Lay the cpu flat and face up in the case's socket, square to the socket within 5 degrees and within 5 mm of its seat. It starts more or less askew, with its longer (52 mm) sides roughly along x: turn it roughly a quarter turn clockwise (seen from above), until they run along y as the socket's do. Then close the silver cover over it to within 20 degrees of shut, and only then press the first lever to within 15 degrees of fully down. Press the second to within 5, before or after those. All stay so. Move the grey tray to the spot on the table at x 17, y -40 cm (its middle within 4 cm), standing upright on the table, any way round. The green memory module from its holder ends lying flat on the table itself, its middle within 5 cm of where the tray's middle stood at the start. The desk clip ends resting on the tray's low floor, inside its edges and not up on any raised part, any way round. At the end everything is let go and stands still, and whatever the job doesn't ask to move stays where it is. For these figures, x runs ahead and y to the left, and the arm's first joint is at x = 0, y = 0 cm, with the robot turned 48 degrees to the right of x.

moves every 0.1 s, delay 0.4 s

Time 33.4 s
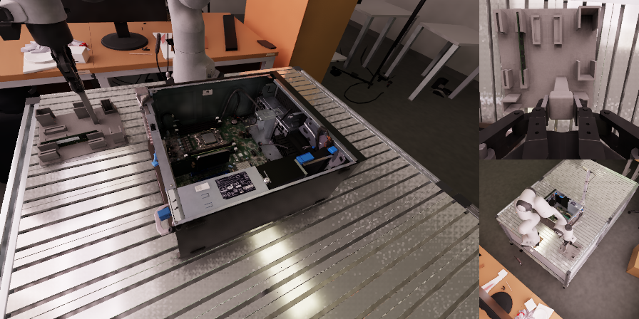C548 R399589386500600500450500586027e465452448

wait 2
R499500501
R499501501
R500502500
R500503500
R500504500
R499504499
R500504499
R500504499
R500505499
R500506500
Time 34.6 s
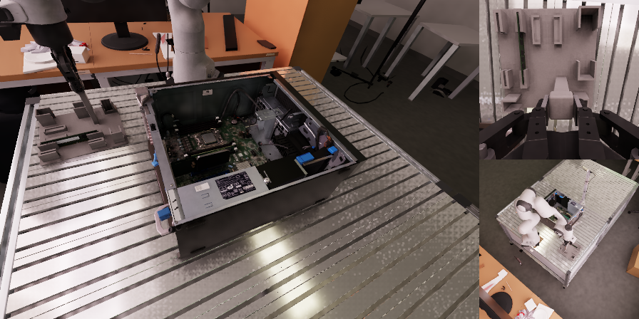C548 R399589386500600500450500586027e464452448

R500500500
R500500500
hold
hold
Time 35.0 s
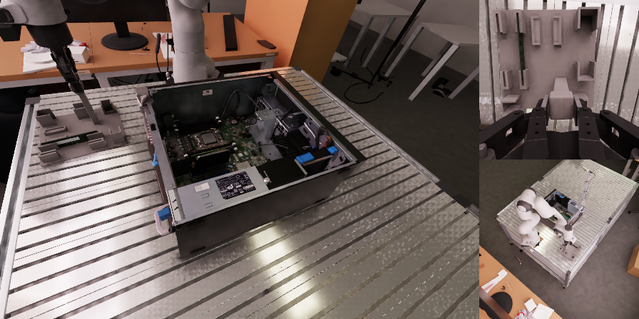C548 R398590386500600500450500586027e464452447

hold
R500500500500500500515
R500500500500500500515
R500482499500500500515
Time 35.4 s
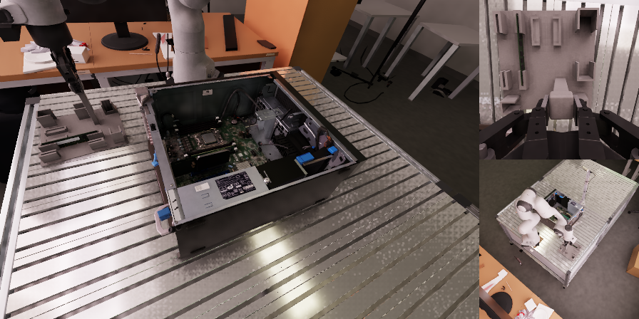C548 R398590386500600500450500586027e464452447

R500464498500500500509
R498467472
R497486447
R494515436
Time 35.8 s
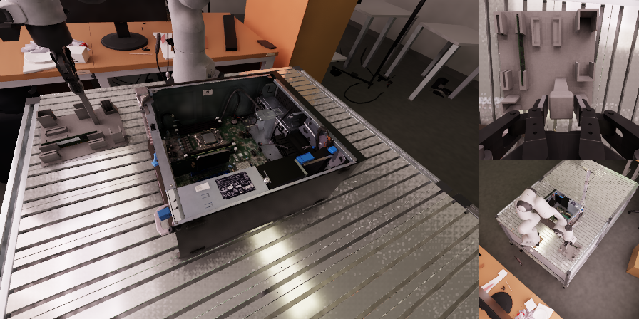C548 R398589386500600500450500586037e464452447

R490525444
R493544470
R498560488
R499560501
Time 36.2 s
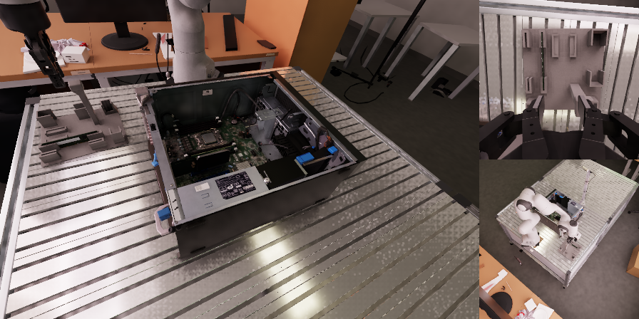C548 R397579371500600500449500586042e464453446

R498548500
R499521497
R500506498
R500497499
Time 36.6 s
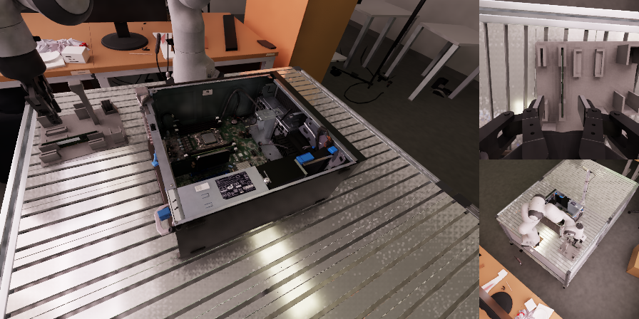C548 R395598360500600500450500586042e442458435

hold
R502502501
hold
hold
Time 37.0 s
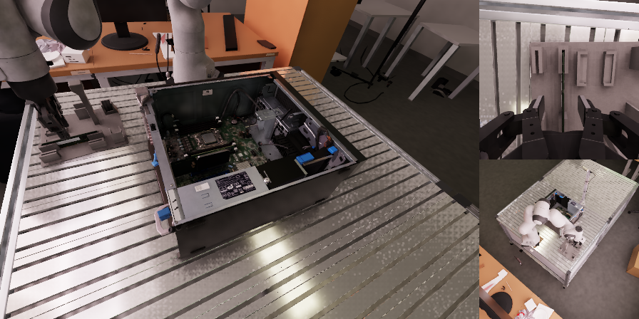C548 R394607360499600500450500586042e434462431

hold
R501509501500500500480
R501517502500500500480
R501523502500500500483
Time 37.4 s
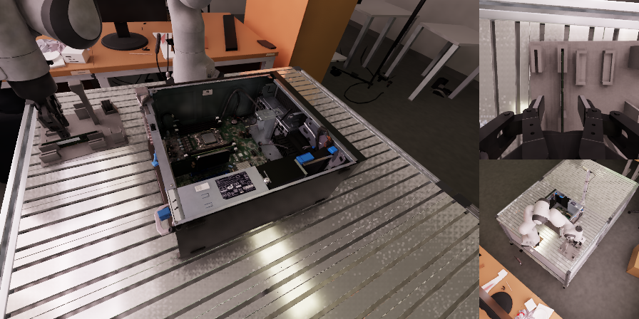C548 R395607360500600500450500586042e434462431

R499521501500500500492
R498510499
R499502499
R499498500
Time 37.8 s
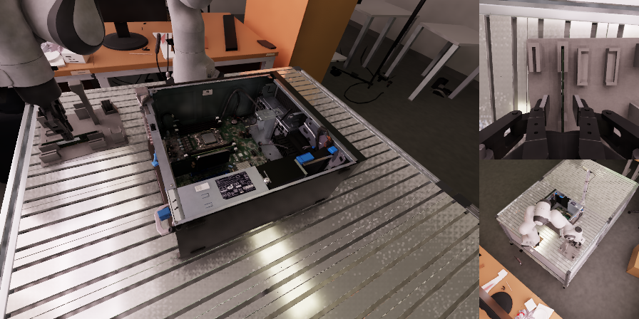C548 R395612360500600500450500587026e432464429

hold
hold
hold
R500500500500500500478
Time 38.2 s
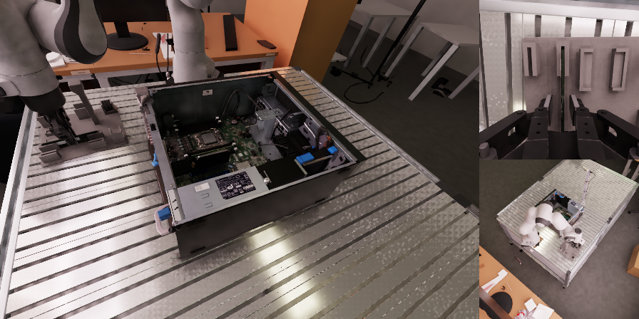C548 R395616360500600500450500587022e428467427

R500500500500500500478
R500500500500500500481
R500500500500500500490
hold
hold
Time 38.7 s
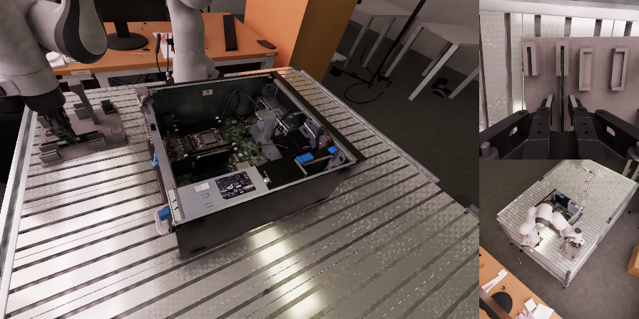C548 R395616360500600500450500586014e429466427

R500488500
R500476500
R501461497500497500497
R503457494500494499497
R507473476499480498497
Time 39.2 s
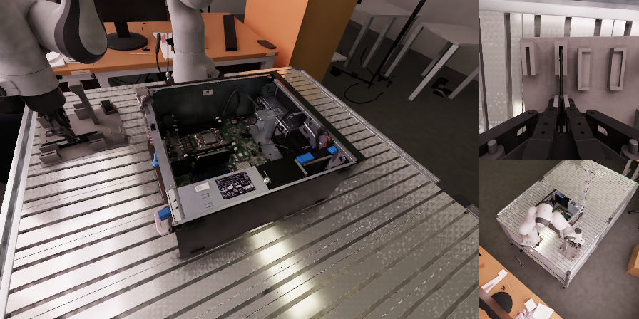C548 R395615360500600500450500587004e430466428

R509490461498467497497
R511507454491472485497
R508510460486479474497
R504509464483483468497
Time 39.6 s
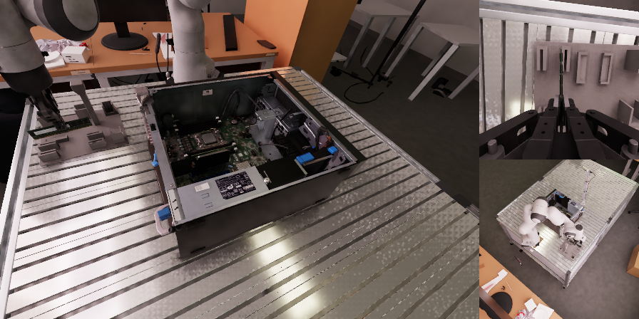C548 R395600358499600500441500581004e436461432

R507509462483485468497
R512513461483485469497
R510516463483486469497
R503526478490492481497
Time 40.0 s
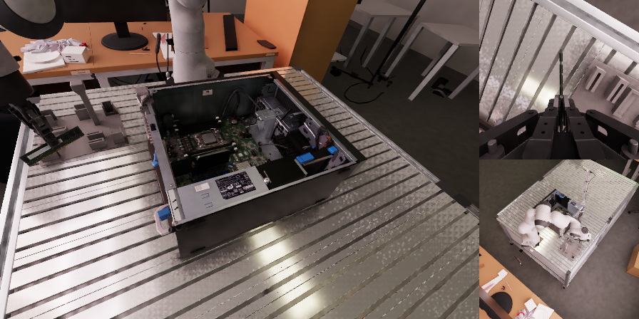C548 R399602341525596488419527552004e424469431

R499534489497497494497
R502524497
R503512496
R497505499
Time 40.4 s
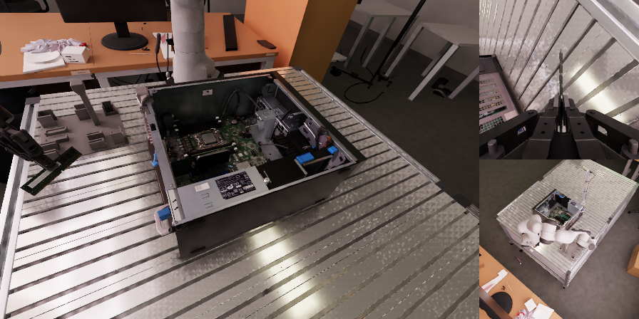C548 R403609328565572477432569525004e400491432

R498503501
hold
R501500498
hold
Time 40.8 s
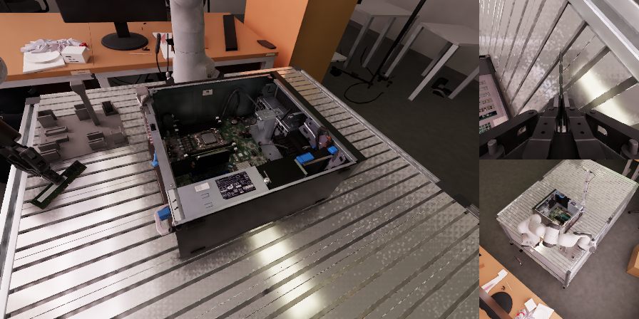C548 R403618326567571478433570523004e396500428

hold
hold
hold
hold
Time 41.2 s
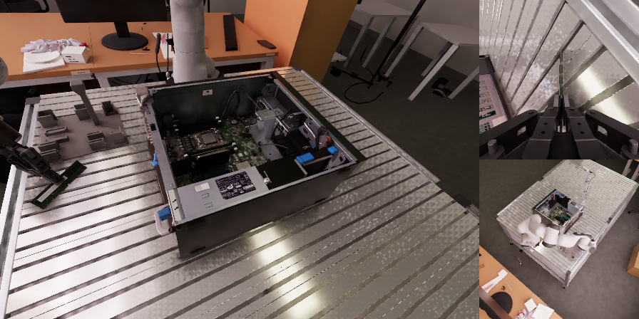C548 R403618326567571478433570523004e396501428

R500499500500500500519
R501498500500500500519
R494490502500500500516
R486482505500500500508
R483473506
R487471506
R493468504
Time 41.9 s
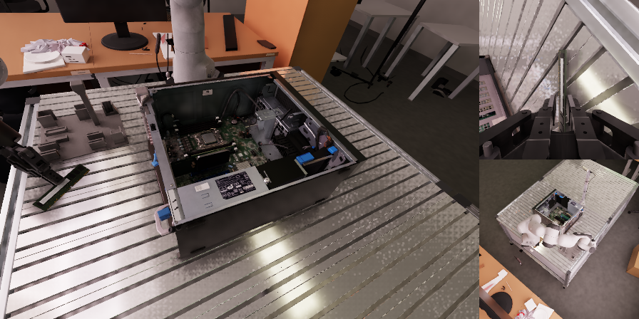C548 R403618326567571478433570523018e396500429

R494465503
R497478502
R500494502
R502505501
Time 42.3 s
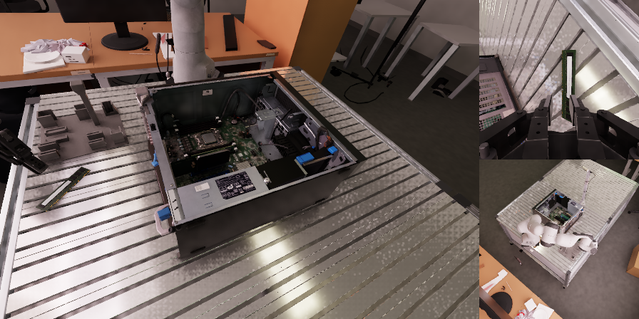C548 R396607328567571478433571522022e397496432

R500502500
hold
hold
hold
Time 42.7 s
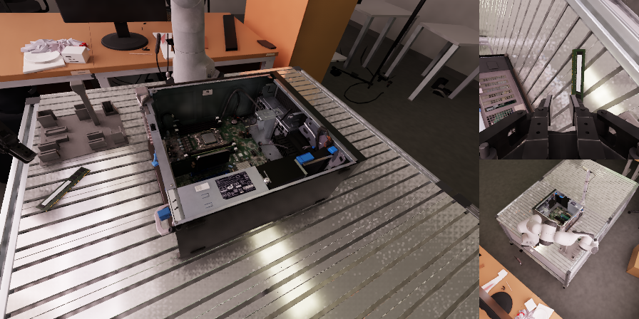C548 R395600329567571478433571523022e399491434

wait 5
R494489509504503510534
R488478518508505519534
R485462531512506530531
R483459535514507533522
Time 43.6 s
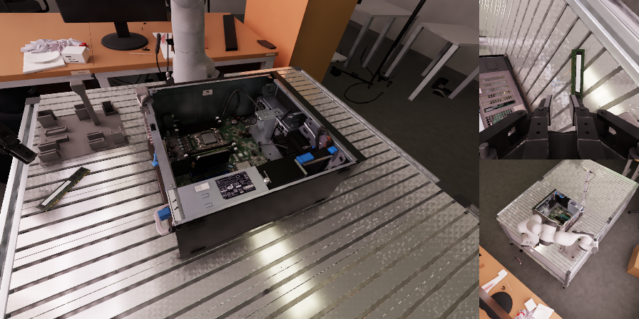C548 R395600329567571478433571523022e401489434

R478465546514510532514
R478469553513511528505
R477480562510512520500
R479487563507512513500
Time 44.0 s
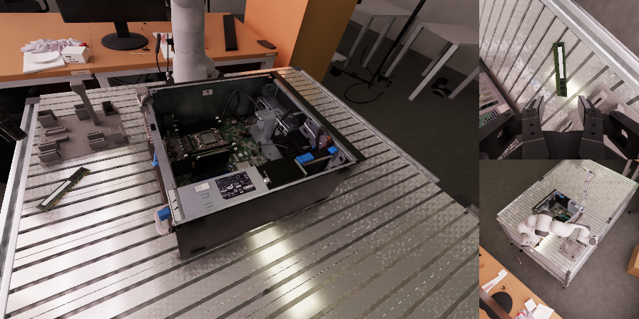C548 R389589337540590484417543536046e416472436

R481497565503512505500
R482500565500512502500
R484502564499511500500
R484501564499511500500
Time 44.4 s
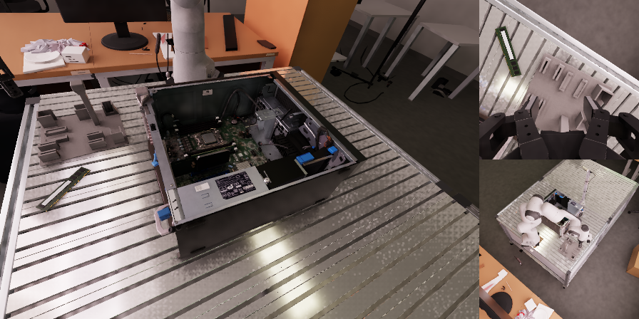C548 R380576361503600499417503555056e445456441

R485501563500511500500
R483501564500511501500
R485501564500511500500
R486502564499511500500
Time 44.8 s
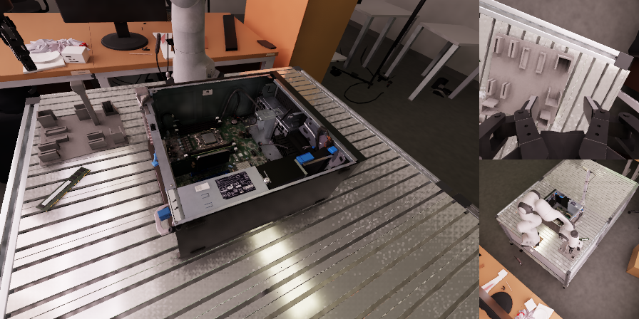C548 R373576389500600500429500570056e458453445

R487503566500511500500
R489505565500511500500
R491507565500511500500
R492507566500511500500
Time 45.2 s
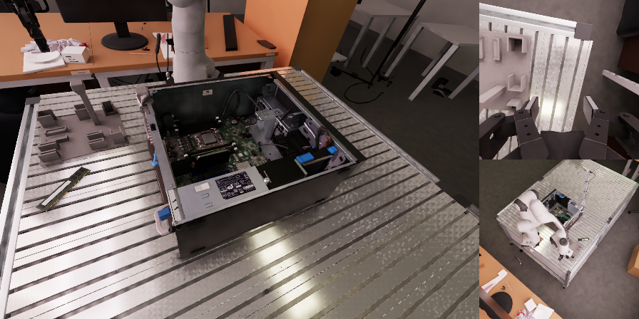C548 R366577418500600500443500582056e462452448

R494510566501511500500
R495511566501511500500
R498513566500510500500e484501517
R500513566500510500500
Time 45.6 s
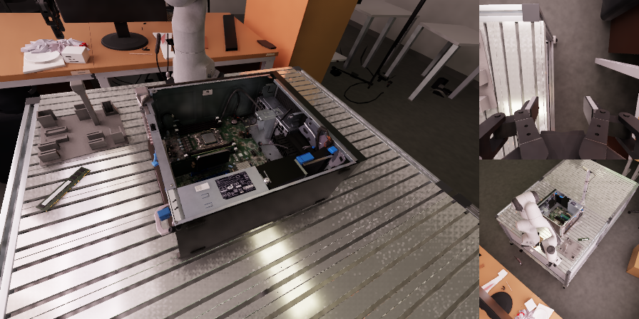C548 R363578446500600499459501591056e462452452

R501514566500510500500
R502515565500510500500
R505516565500510500500
R507517565501510499500
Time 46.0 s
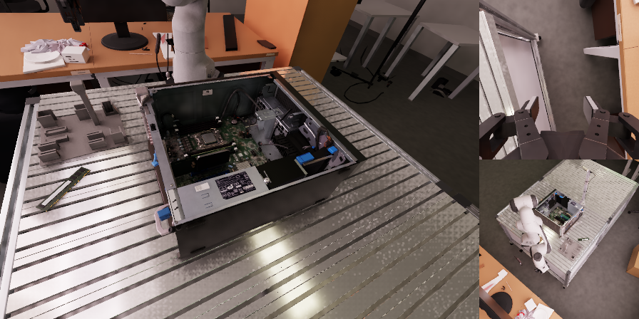C548 R363583475500600500476500597056e457452457

R508518564501510499500
R507518565500510500500
R507518565500510500500
R508518565500509500500
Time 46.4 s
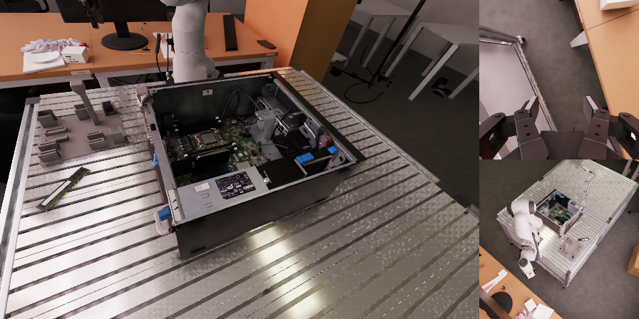C548 R366589503500600499492501600056e449454465

R507518564500509500500
R507519564499510500500
R507521564500510500500
R507523563500509499500e471528530
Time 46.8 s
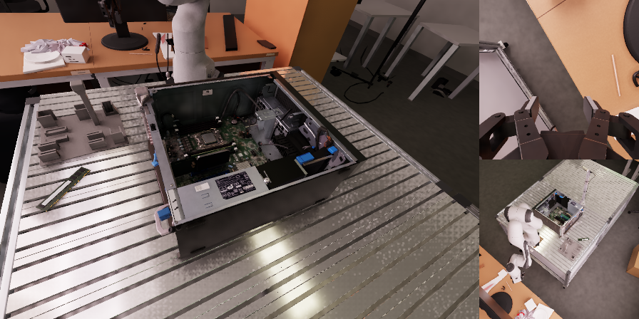C548 R371596531500600500509500600056e439458475

R507533558500508500500e471533532
R505540553499506500500
R506552544499504500500
R505557539500503500500
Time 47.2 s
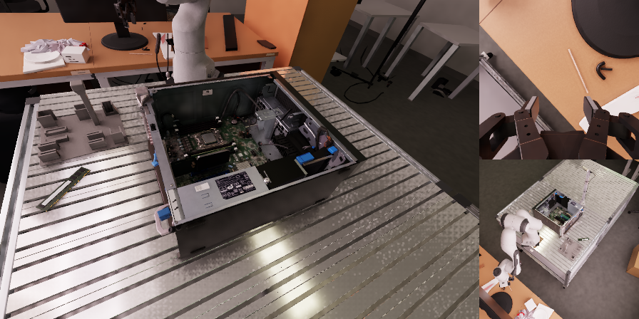C548 R376604558500600500525500597056e430467487

R501553525
R500546517
R498522507
R498506503
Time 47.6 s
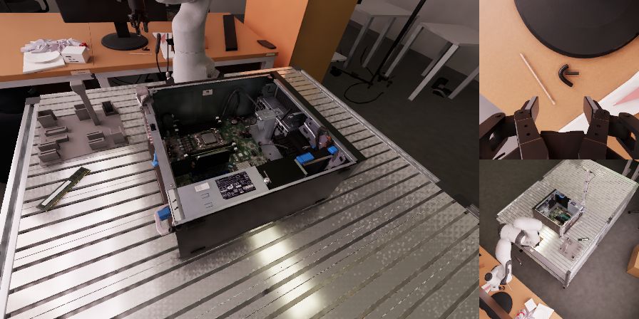C548 R380622579501600500534500594056e420481501

R497497499
R498499498
R501502499
hold
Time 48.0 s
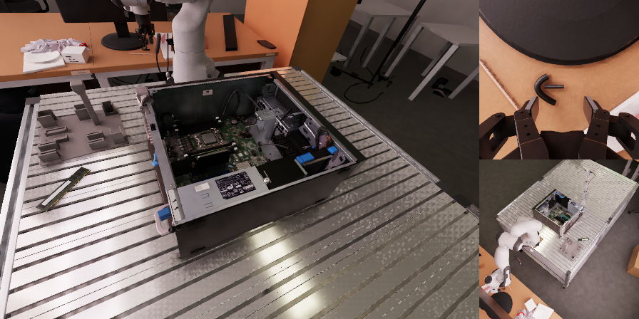C548 R381637585501600500534499594056e417494510

hold
hold
hold
R497501499
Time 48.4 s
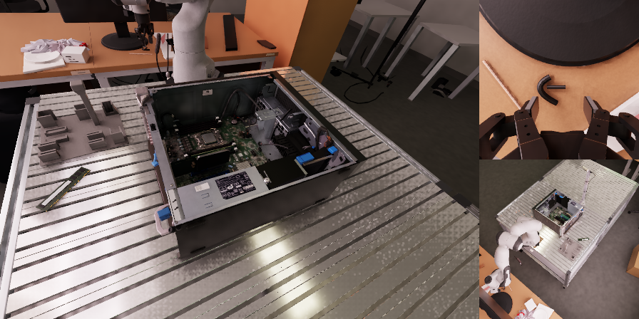C548 R381637585500600500534500594056e417494510

R494502498
R495502498
R495502497500501500500
R495502497
R495501498
R495502498500501500500
R495502498
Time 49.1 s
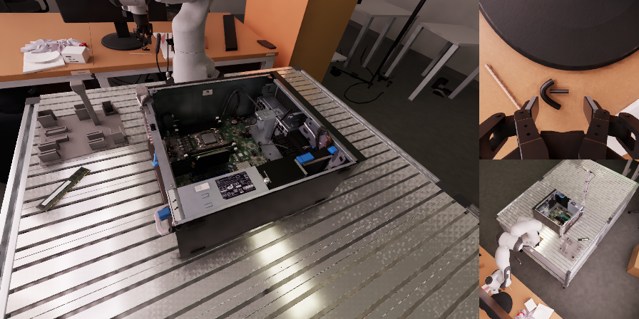C548 R379638584500600500534500594056e416494509

R496502497
R496503498
R499505500
R500505501
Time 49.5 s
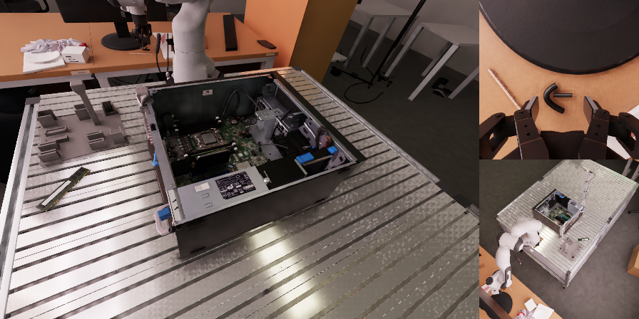C548 R377638583500600500535500594056e415495509

R500506500
R499505499
R499505500
R499505500
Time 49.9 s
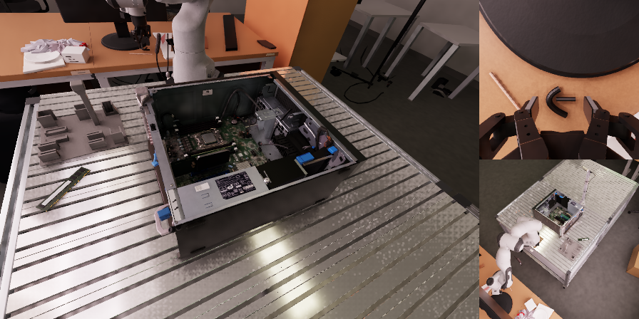C548 R376640583500600500535500594056e414496509

R499506500
R499505500
R500504500
R500502500
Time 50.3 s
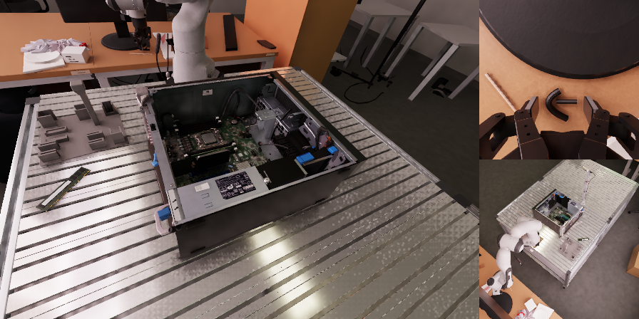C548 R376642583501600500535500594056e414498510

R500503500
R499503500
R500500500
hold
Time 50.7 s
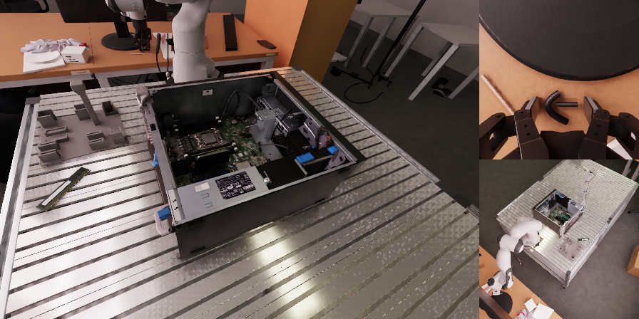C548 R376644583500600500535500594056e413499510

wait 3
R500499500500500500460
R500498500500500500460
R500498500500500500460
R501500500500500500460
R502501500500500500463
R502501500500500500463
R502501500500500500463
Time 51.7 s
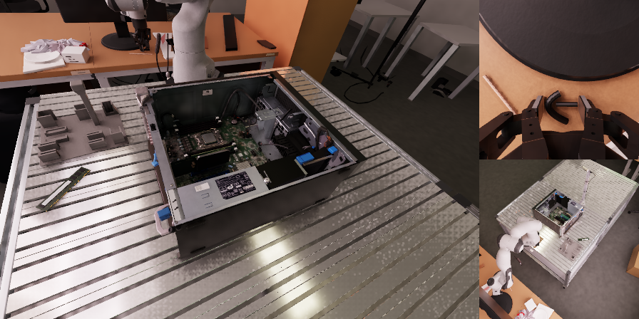C548 R376643583500600500535500594041e414499510

hold
hold
hold
R501488498
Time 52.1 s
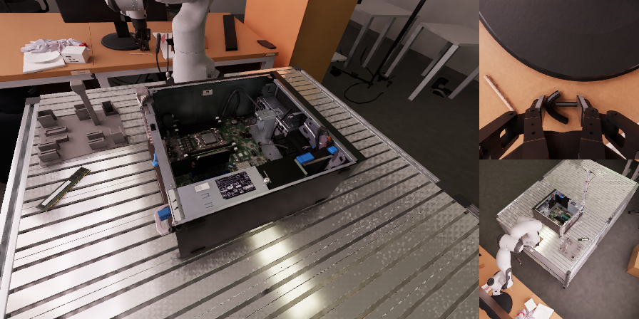C548 R376643583500600500535500594038e414498510

R501476496
R499453490
R499441485
R498437475
R499440469500499499490
R497453455500497498490
R496462445500496499490
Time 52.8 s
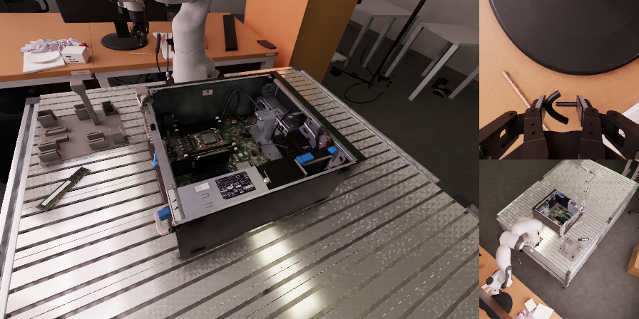C548 R375630581499600500535500594038e417489505

R495475436500495499490
R495480436501495500490
R495483436501495499490
R494483436501494500490
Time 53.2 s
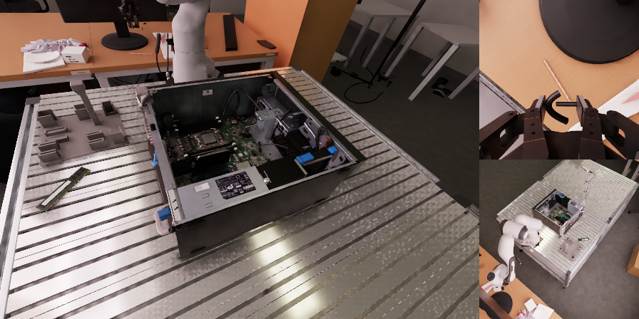C548 R372607566500600500532501595038e424471491

R494482435500494500490
R495482436500495500490
R495483436500495499490
R494483436501495499490
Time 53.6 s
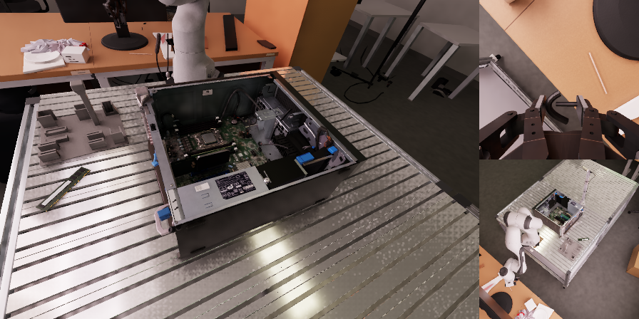C548 R369599538500600500523500597038e433461477

R495483435500495500490
R496483435500495500490
R499485436500494500490
R500486436501494499490
